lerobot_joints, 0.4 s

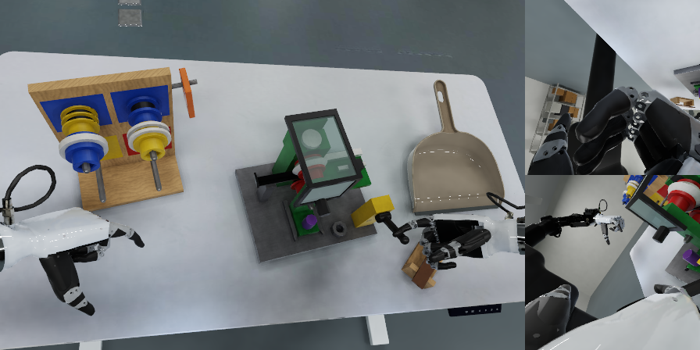R joints 47 -58 1 85 -9 31 -10, 274 -177 183, -6 100 1, 54 4 -84, 95, tips -35 75 204, -31 183 212, -44 110 161, -64 116 153, -85 122 146. L joints -51 69 7 -82 82 -2 -44, 246 291 172, -51 -63 -58, 82 -55 -13, 95, tips 36 81 189, 37 203 197, 46 120 151, 68 124 144, 89 128 137. Camera 146 195 762, 39 -19 -90, -7 -98 18
{"right_j1.pos": 47.5, "right_j2.pos": -58.5, "right_j3.pos": 1.1, "right_j4.pos": 84.9, "right_j5.pos": -9.4, "right_j6.pos": 30.6, "right_j7.pos": -10.4, "right_grip.pos": 100, "right_thumb_x.pos": -34.6, "right_thumb_y.pos": 75.3, "right_thumb_z.pos": 203.7, "right_index_x.pos": -31.4, "right_index_y.pos": 182.6, "right_index_z.pos": 211.9, "right_middle_x.pos": -43.6, "right_middle_y.pos": 110.2, "right_middle_z.pos": 160.7, "right_ring_x.pos": -64.3, "right_ring_y.pos": 115.7, "right_ring_z.pos": 152.8, "right_little_x.pos": -85.1, "right_little_y.pos": 121.5, "right_little_z.pos": 145.8, "left_j1.pos": -51.1, "left_j2.pos": 68.6, "left_j3.pos": 7.4, "left_j4.pos": -81.5, "left_j5.pos": 81.5, "left_j6.pos": -2.2, "left_j7.pos": -44.4, "left_grip.pos": 100, "left_thumb_x.pos": 36.1, "left_thumb_y.pos": 80.8, "left_thumb_z.pos": 188.8, "left_index_x.pos": 37.1, "left_index_y.pos": 202.8, "left_index_z.pos": 197.4, "left_middle_x.pos": 46.2, "left_middle_y.pos": 119.6, "left_middle_z.pos": 151.4, "left_ring_x.pos": 67.6, "left_ring_y.pos": 124.2, "left_ring_z.pos": 144.1, "left_little_x.pos": 88.5, "left_little_y.pos": 127.8, "left_little_z.pos": 136.7}

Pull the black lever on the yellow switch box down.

{"right_j1.pos": 44.1, "right_j2.pos": -56.9, "right_j3.pos": 0.0, "right_j4.pos": 83.0, "right_j5.pos": -12.8, "right_j6.pos": 30.1, "right_j7.pos": -6.7, "right_grip.pos": 100, "right_thumb_x.pos": -34.6, "right_thumb_y.pos": 75.3, "right_thumb_z.pos": 203.7, "right_index_x.pos": -31.4, "right_index_y.pos": 182.7, "right_index_z.pos": 211.9, "right_middle_x.pos": -43.6, "right_middle_y.pos": 110.2, "right_middle_z.pos": 160.7, "right_ring_x.pos": -64.3, "right_ring_y.pos": 115.7, "right_ring_z.pos": 152.8, "right_little_x.pos": -85.1, "right_little_y.pos": 121.5, "right_little_z.pos": 145.8, "left_j1.pos": -51.1, "left_j2.pos": 68.6, "left_j3.pos": 7.4, "left_j4.pos": -81.5, "left_j5.pos": 81.5, "left_j6.pos": -2.2, "left_j7.pos": -44.4, "left_grip.pos": 100, "left_thumb_x.pos": 36.1, "left_thumb_y.pos": 80.8, "left_thumb_z.pos": 188.8, "left_index_x.pos": 37.1, "left_index_y.pos": 202.8, "left_index_z.pos": 197.4, "left_middle_x.pos": 46.2, "left_middle_y.pos": 119.6, "left_middle_z.pos": 151.4, "left_ring_x.pos": 67.6, "left_ring_y.pos": 124.2, "left_ring_z.pos": 144.1, "left_little_x.pos": 88.5, "left_little_y.pos": 127.8, "left_little_z.pos": 136.7}
